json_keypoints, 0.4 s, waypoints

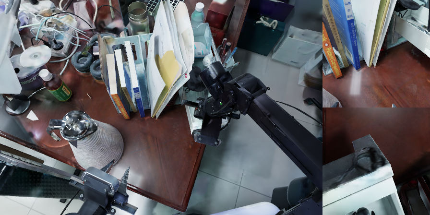R 367 -166 126, 17 18 -97, 40 89 23, 9. L 253 95 201, 76 -56 -32, -59 -80 -2, 41. Camera 151 8 779, 38 -8 -92, -22 -97 0
{"right": {"points": [346.5, -187.8, 242.3, 361.1, -179.3, 122.6, 372.8, -153.5, 129.4]}, "left": {"points": [161.3, 162.5, 239.8, 234.8, 70.9, 200.4, 271.2, 120.1, 201.5]}}

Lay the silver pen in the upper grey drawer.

{"right": {"points": [347.1, -189.9, 217.2, 369.8, -192.3, 97.5, 385.7, -154.7, 107.1]}, "left": {"points": [161.3, 162.5, 239.7, 234.6, 70.7, 200.3, 271.4, 120.4, 201.4]}}
